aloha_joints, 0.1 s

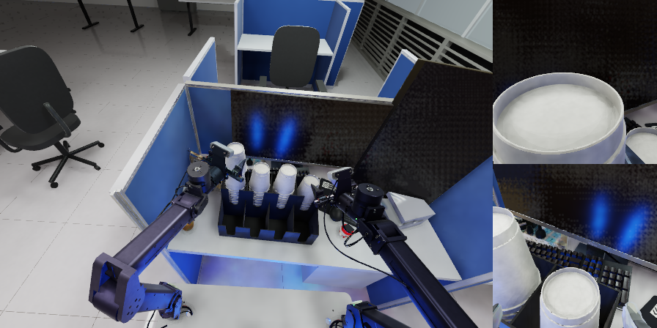R joints 13 65 56 -10 -11 -6, 369 -190 304, 86 39 -33, 42 -91 2, 78. L joints -19 79 60 19 12 2, 426 131 350, 86 -51 0, -51 -86 0, 72. Camera -83 69 869, 68 3 -74, 7 -100 3
[-0.330, 1.375, 1.045, 0.331, 0.218, 0.029, 0.83, 0.223, 1.141, 0.969, -0.169, -0.186, -0.098, 0.89]

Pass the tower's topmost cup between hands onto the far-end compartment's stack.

[-0.358, 1.381, 1.241, 0.117, 0.242, 0.028, 0.71, 0.284, 1.208, 1.219, -0.399, -0.301, -0.142, 0.94]
